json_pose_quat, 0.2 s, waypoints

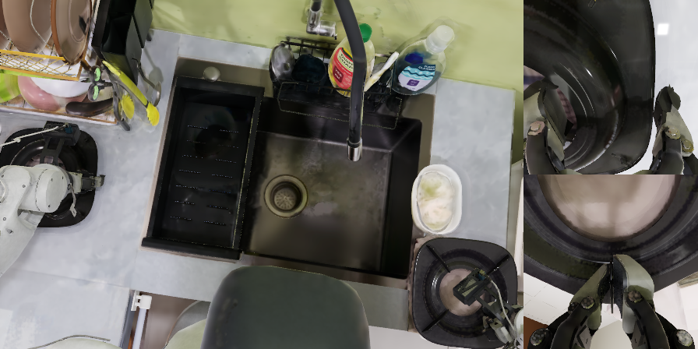R 184 -461 39, 6 7 -100, 73 -68 0, 3. L 362 451 27, 31 1 -95, 3 -100 0, 84. Camera 161 14 1166, 23 3 -97, 14 -99 0
{"right": {"position": [0.184, -0.461, 0.039], "rotation": [0.020, -0.916, -0.400, -0.040], "gripper": 0.003}, "left": {"position": [0.362, 0.451, 0.027], "rotation": [0.002, -0.988, -0.017, -0.155], "gripper": 0.084}}

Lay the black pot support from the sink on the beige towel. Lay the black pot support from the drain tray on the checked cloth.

{"right": {"rotation": [0.020, -0.915, -0.400, -0.038], "gripper": 0.040}, "left": {"rotation": [0.003, -0.987, -0.020, -0.158], "gripper": 0.106}}
